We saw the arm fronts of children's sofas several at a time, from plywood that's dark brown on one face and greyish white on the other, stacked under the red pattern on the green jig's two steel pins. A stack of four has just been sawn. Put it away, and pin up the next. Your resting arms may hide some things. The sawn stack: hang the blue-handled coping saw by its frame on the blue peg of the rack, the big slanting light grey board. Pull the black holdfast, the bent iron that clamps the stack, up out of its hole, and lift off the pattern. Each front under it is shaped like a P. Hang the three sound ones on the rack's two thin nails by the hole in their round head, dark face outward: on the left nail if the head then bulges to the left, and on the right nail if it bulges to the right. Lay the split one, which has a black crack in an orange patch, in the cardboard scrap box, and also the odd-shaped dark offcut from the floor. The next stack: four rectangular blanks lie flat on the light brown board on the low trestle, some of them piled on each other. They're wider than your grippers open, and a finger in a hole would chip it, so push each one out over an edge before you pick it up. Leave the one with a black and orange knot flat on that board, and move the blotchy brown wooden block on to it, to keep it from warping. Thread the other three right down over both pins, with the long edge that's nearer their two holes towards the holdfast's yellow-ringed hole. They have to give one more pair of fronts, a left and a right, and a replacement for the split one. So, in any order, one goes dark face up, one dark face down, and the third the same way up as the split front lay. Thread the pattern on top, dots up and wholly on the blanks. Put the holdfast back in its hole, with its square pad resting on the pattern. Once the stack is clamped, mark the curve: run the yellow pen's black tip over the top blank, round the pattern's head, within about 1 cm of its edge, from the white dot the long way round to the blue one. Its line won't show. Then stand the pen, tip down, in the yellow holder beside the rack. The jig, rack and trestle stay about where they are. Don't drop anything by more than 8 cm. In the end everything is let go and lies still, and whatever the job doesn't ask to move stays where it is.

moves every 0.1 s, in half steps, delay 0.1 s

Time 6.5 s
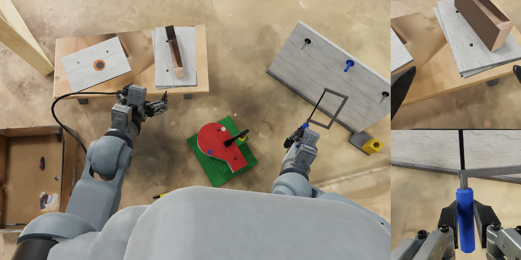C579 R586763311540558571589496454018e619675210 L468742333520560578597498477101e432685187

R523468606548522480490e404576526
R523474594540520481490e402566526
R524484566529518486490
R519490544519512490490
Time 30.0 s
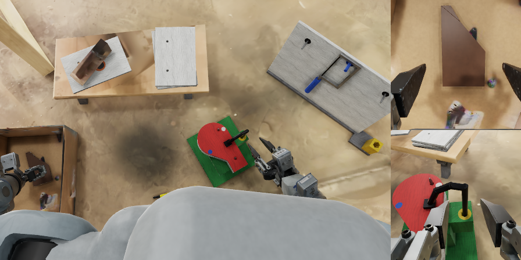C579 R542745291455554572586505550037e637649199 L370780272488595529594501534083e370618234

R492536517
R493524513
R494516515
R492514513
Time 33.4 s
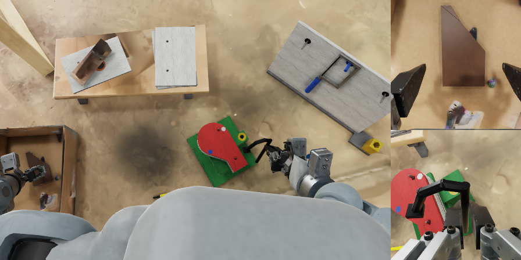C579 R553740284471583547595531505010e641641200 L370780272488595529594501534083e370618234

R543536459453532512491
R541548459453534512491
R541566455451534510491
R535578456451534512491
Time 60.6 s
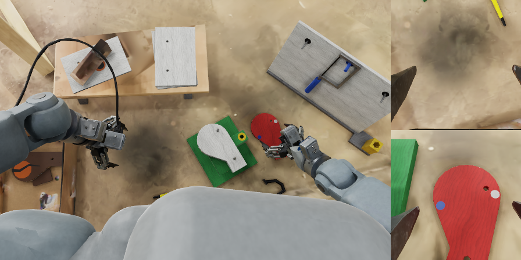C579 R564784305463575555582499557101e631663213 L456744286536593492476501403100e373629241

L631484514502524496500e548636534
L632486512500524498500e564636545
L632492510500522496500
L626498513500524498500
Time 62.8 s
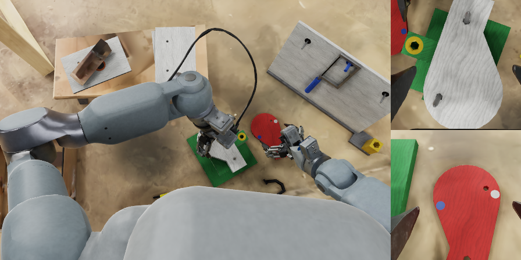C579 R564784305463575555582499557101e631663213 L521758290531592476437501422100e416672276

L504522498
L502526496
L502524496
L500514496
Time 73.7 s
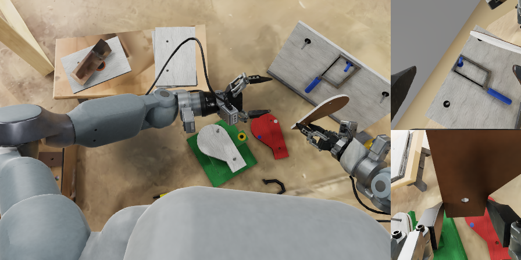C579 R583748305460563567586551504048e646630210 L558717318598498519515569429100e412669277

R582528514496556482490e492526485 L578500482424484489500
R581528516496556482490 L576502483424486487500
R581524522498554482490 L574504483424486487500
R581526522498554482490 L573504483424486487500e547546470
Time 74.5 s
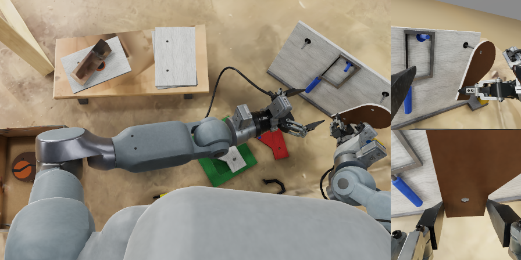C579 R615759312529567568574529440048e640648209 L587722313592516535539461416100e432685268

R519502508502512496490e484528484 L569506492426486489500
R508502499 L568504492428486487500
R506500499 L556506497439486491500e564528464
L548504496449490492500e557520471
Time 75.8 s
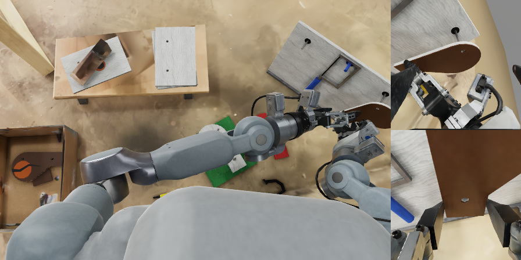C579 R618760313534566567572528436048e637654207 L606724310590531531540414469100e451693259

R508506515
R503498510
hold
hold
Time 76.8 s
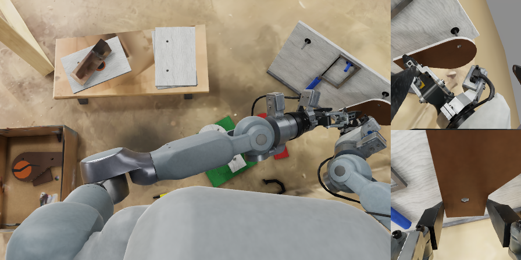C579 R621761317534567566571528435048e636655208 L606724310590531531540414469100e451693259

R510502515
R510502515e491512495
R510504515e491514495
R507502509
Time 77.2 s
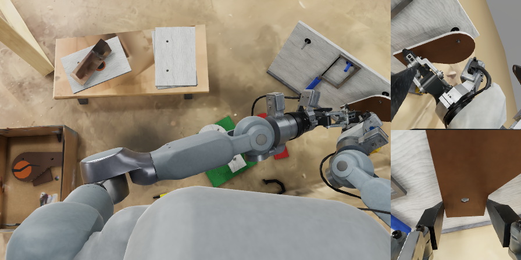C579 R622762319534567566571528435048e635656208 L606724310590531531540414469100e451693259

R504500503
hold
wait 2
R505502507
R510504515
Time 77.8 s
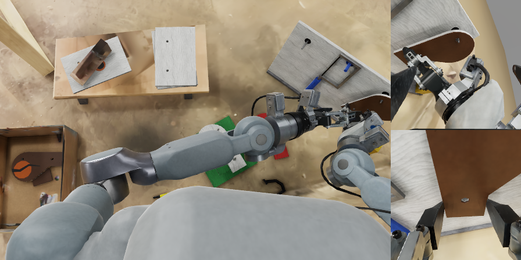C579 R623762320534567566571528435048e635657208 L606724310590531531540414469100e451693259

R514504518
R514504518
R509504509
R502502502
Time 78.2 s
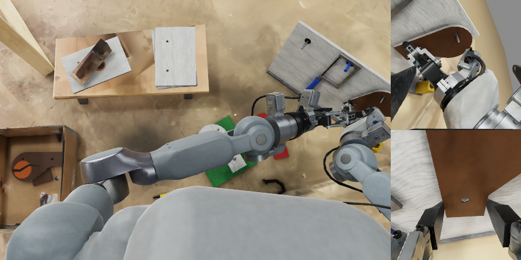C579 R626763323534567566571528435048e634658209 L606724310590531531540414469100e451693259

R500500500500500500516
R498500500500500500516
R498500500500500500514
hold
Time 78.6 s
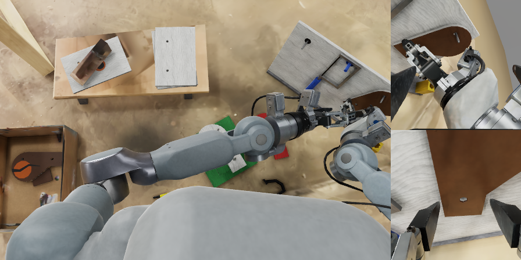C579 R626763323534567566571528435062e634658209 L606724310590531531540414469100e451693259

hold
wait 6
R492484481 L483504496507510505500
R484466464 L467508492515520508500
R481462462 L437516494526532513500
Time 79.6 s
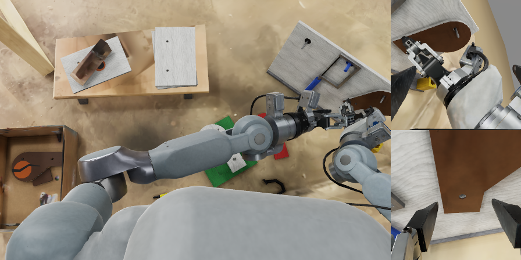C579 R624760319534567566570528435062e636656208 L603725309591532526540417462100e446690263

R482464468 L420520485530542518500
R490480483 L400524486537552524500
R497494494 L391522479541562525500
L383526480544564527500
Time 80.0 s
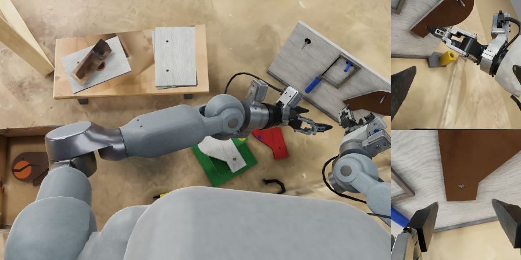C579 R621756316534567566571528435062e638652206 L583730303590543499530436429100e431679276

L381528482546564527500
R504498498e497504488 L381528478543564525500
Re495506489 L379530478544564527500
L379530480544564527500
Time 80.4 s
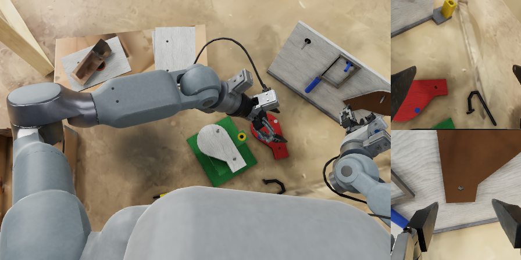C579 R622755315534567566571528435062e638652205 L558737298574563477499467406100e421661290

L381528478544564527500
L383526478542562527500
L386524473539562525500
L405520479535552520500
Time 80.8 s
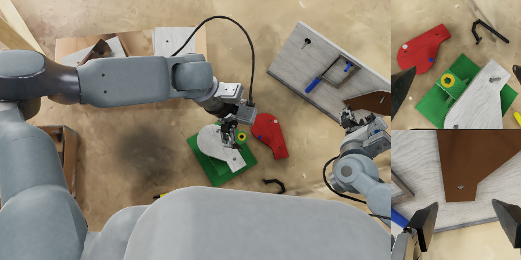C579 R622755315534567566571528435062e637652205 L533744294547584472458493409100e418644299

L419516482528544517500
L442510485518532512500
L460506489511520509500
L479504496507510505500
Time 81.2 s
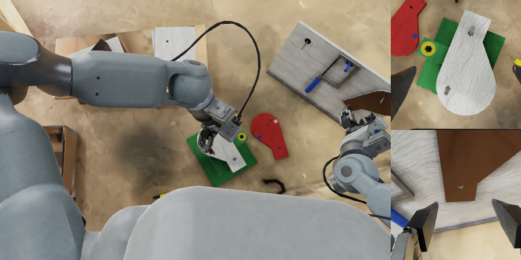C579 R622755315534567566571528435062e637652204 L521746291532592476438501421100e417636302

L492500497
L496500502
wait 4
L502522498
L505544495
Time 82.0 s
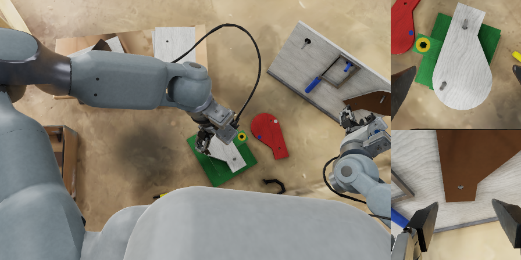C579 R622755315534567566571528435062e637652204 L520748291531592477437502422100e418636303

L505558491
L505560493
L503546496
L502532496
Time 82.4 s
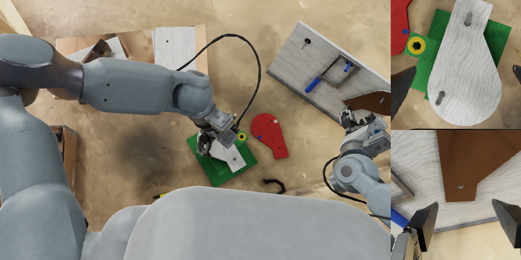C579 R622755315534567566571528435062e637652204 L521758290531592476437501422100e421641302

L502524500
L502524498
L500524498
L500526498
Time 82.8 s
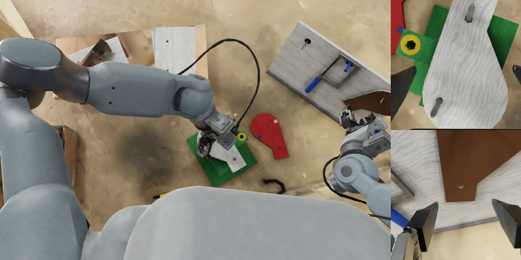C579 R622755315534567566571528435062e637652204 L522762290531592476437501422100e423643302

L500516500
L500506500
L500502500500500500460
L502502500500500500460
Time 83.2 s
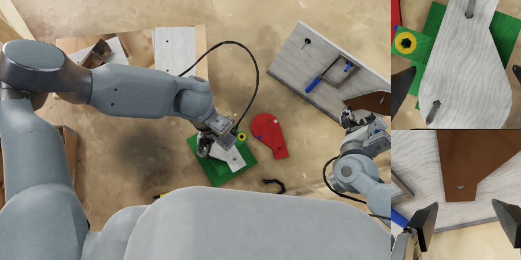C579 R622755315534567566571528435062e637652204 L521764290531592476437501422091e424645302

L502502500500500500460
L500502498500500500460
L500502498500500500460
L500500500500500500460
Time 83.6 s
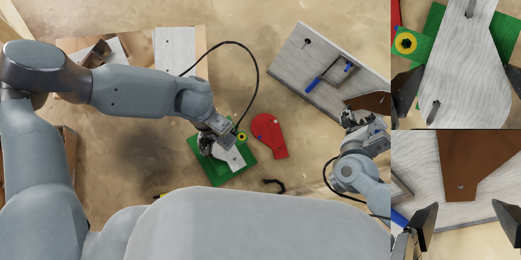C579 R622755315534567566571528435062e637652204 L521764290531592476437501422085e424645302

hold
Le495506495
Le495506495
hold
L500482500
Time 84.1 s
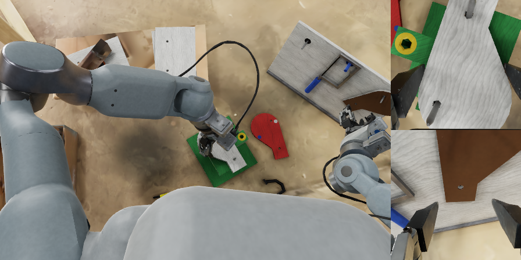C579 R622755315534567566571528435062e637652204 L521764290531592476437501422084e423645302

L500462500
L500444500
L502438502
L502444502
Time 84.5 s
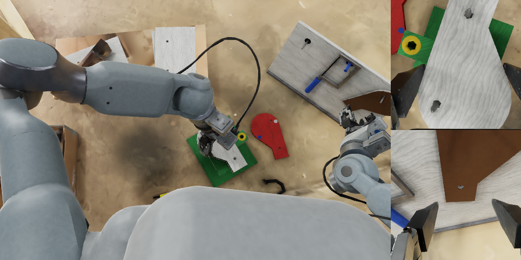C579 R622755315534567566571528435062e637652204 L521756290530592476437501422084e421642302

L502452502
L500470500
L500486502
L498494502
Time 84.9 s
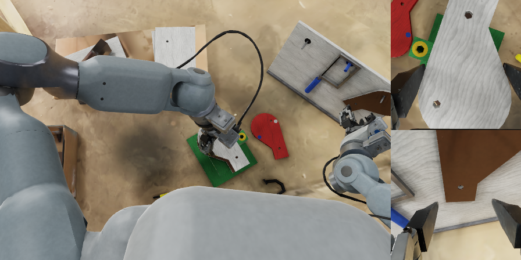C579 R622755315534567566571528435062e637652204 L522751289531592476437501422084e419639302

L498496502
L498496502
L498496502
L500496502
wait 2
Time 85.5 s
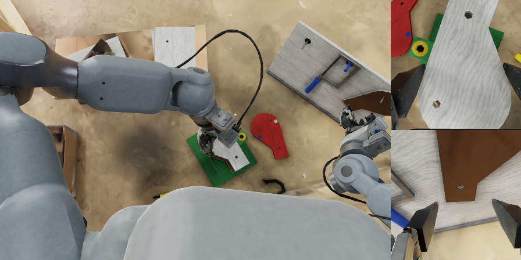C579 R622755315534567566571528435062e638650204 L521750290531592476437501422084e418638302

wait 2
R484496498502488504500 L504494502505508491490
R467490494505476505500 L506488501510516483490
R452482484509458509500 L508480501517526474490
R431478476512446513500 L512474499522534469490
R419476465512436515500 L516470498524540465490
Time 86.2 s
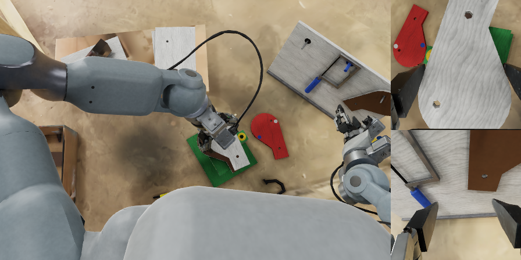C579 R611751314508563577583538460062e641642203 L524746291543588481426522436084e413636300

R405472465514426518500 L518470498526542463490
R411470462516424516506 L517474504526542463490
R415472464516424516506 L517474504524542463490e473502479
R413472466518424518506 L520478514524542463490e482510484
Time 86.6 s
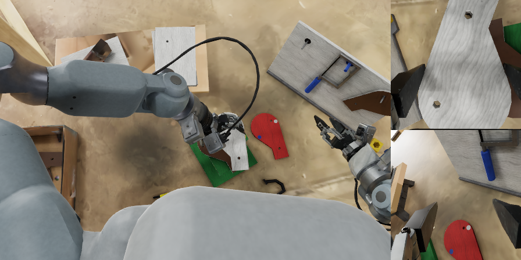C579 R587744306454550573583553516067e644635203 L529739292561577480422554470084e408634297

R418470474518426518500e485556508 L522482519524540463490
R416472474516428516500 L527484525524542463490
R422466485520430518500 L530486529522544465490
R434470490518440516500 L532488534522542465490
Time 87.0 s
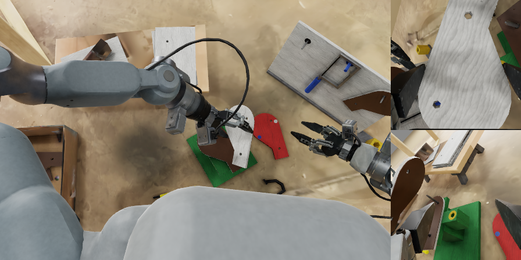C579 R565736298412531536547557567069e640647209 L537733296574560468440579510084e410637297

R447480492512452513500 L533488536522542465490
R465486494507466507500 L531490537522542467490
R474490499507478505500 L533488538524542465490e580498543
R490498497504490502500 L533490538524542465490e594490547
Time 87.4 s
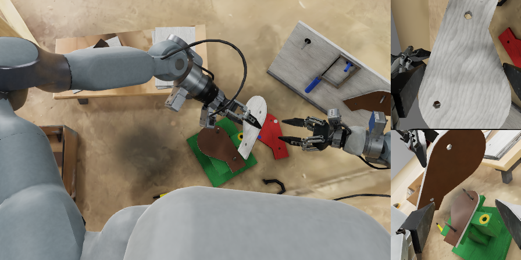C579 R558733297405524517528555579069e636656216 L544729301576546454468588537084e421639302

L527496541524544469490
L525496541523538471490
L523496542521534473490
L516500530516524482490
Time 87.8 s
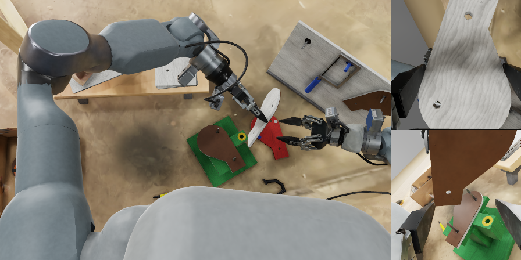C579 R558733297404524516527554579069e636657217 L550726306569538438504583556083e438640309

L511504523511514489490
L501506510503508496490
L500506502
L498504498
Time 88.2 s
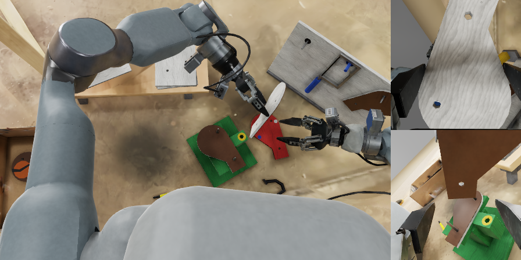C579 R558733297404524516527554579069e636657217 L552725309567537436512580559083e447641310

L498504496
L498504496
L498504496
L500504498
hold
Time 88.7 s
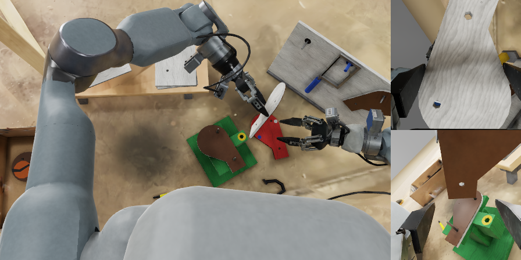C579 R558733297404524516527554579069e636657217 L551726309567537435512580559083e447641310

hold
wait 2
R480504502
R463508507
R446508506
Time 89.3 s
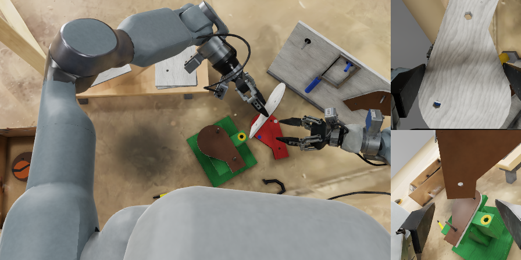C579 R554735297405525517528554579069e635658217 L551726309567537435512580559083e447641310

R446508506
R460506505
R470502506
R476502505
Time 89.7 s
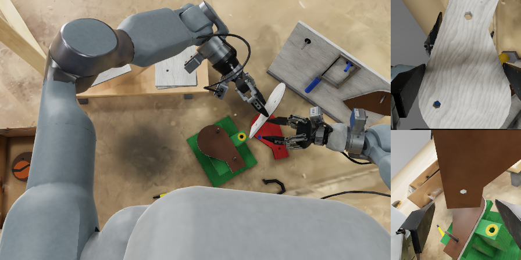C579 R548736298404524517528554580069e633661218 L551726309567537435512580559083e447641310

R474502505
R476504503
R476502505
R482502502
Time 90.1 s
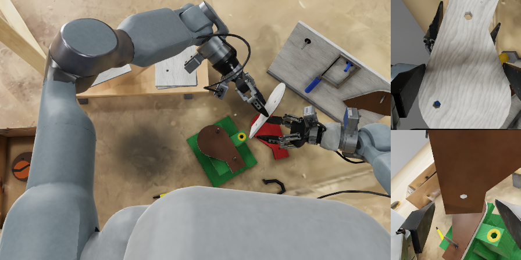C579 R544737299404524516528554580069e632662219 L551726309567537435512580559083e447641310

R490498501
R494498501498500500460
R496500502498500500460
R496500502500500500460
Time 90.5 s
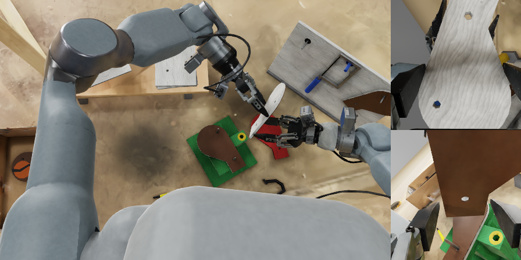C579 R543737299404524516527554579048e632662219 L551726309567537435512580559083e447641310

R498498502500500502460
R498498502500500502460
R498498502500500500460
hold
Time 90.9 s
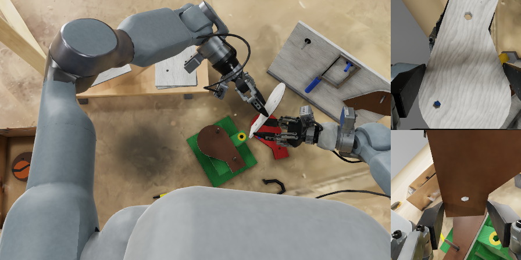C579 R543737299404524516527555579048e632663219 L551726309567537435512580559083e447641310

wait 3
L500498498500500498518
L500498498500500498518
L500498498500500500516
L498500502500498500506
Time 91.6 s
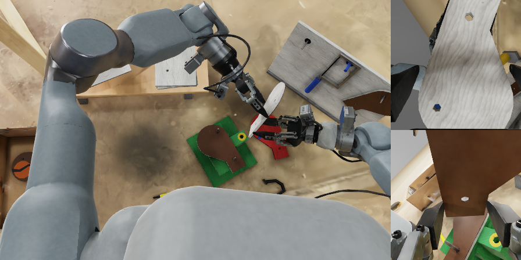C579 R542737299404524516527554579048e632663219 L552726308567537435512580558100e447641310

L498500504
L498500504
hold
hold
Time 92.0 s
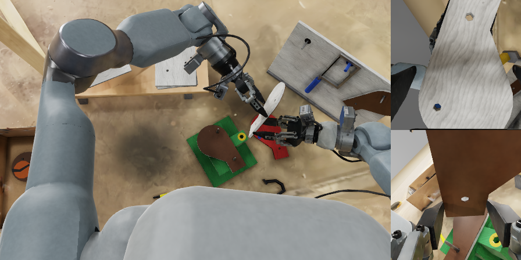C579 R543737300405525518529555579048e633661217 L551725309567536435512580558100e446641310

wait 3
R519506504498512496490 L482490518
R537512508495524495490 L464480535
R563520506491540491490 L469480546490488501500
R576524511488550487490 L485482542478478503500
R585526506486554486490 L511490523464468502500
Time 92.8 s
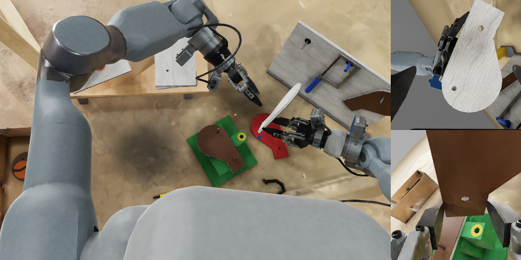C579 R556742303415533541553556564048e636655210 L547721317572532438507585552100e443642309

R586522508486558486490 L530494515456460501500
R585524506486558486490 L541500507448454502500
R581524506486558486490 L547496506442448501500
R582524508486558486490 L549492502437446499500
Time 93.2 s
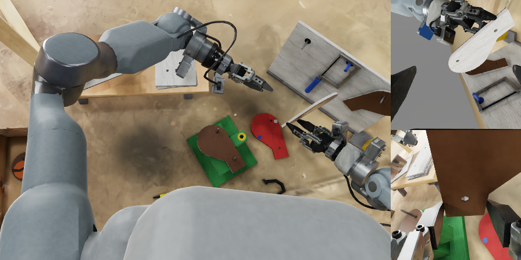C579 R576748306446547570581553527048e640645200 L555720323591514461493598518100e436650303

R582522508486558488490e496492468 L550490496437448497500
R584522512488558485490e488508469 L553490490435454498500e468528472
R583522516488560485490 L555490487431460498500e483520480
R583520516488560487490 L552500478429468498500
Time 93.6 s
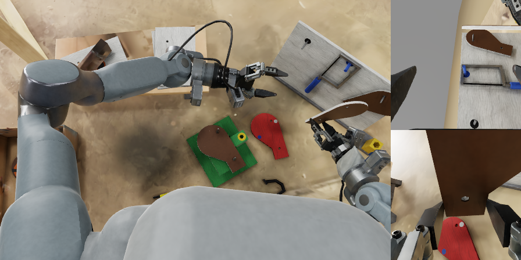C579 R596754309487560579589542482048e638645196 L565719326600503494495594467100e428659296

R583520518488560487490 L551500476425472495500
R577518519491554489490 L553502471423478493500
R569514522493550489490 L555500471422482491500
R554512516495536491490 L555502471422482491500
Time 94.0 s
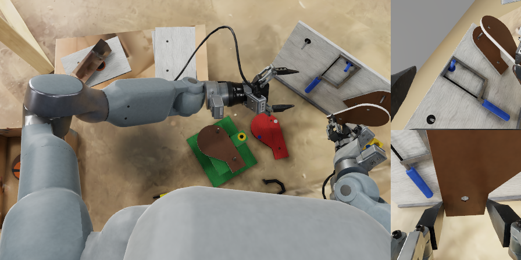C579 R614759311525566570577530444048e633655194 L575720323599501513510560421100e429665291

R532506516497524494490 L555502471422482491500
R519502508500512498490 L555500469422484489500e517550460
R503498508 L555500471422484489500e519554453
L552500478422480489500
